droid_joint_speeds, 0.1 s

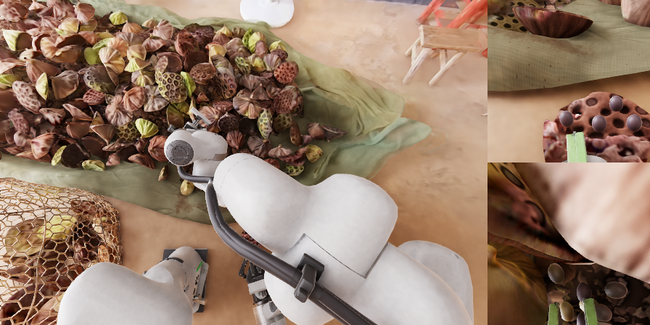R joints 68 50 -21 -90 -26 170 116, 531 329 99, 57 27 -78, -36 -77 -53, 20. L joints -22 -76 -122 -149 -33 117 -110, 69 53 48, 88 28 -38, 31 -95 0, 0. Camera 172 76 779, 32 0 -95, 0 -100 0

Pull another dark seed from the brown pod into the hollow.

[0.01, 0.00, 0.00, 0.00, 0.01, 0.00, -0.01, 0.77, 0.00, 0.00, 0.00, 0.00, 0.00, 0.01, 0.00, 1.00]
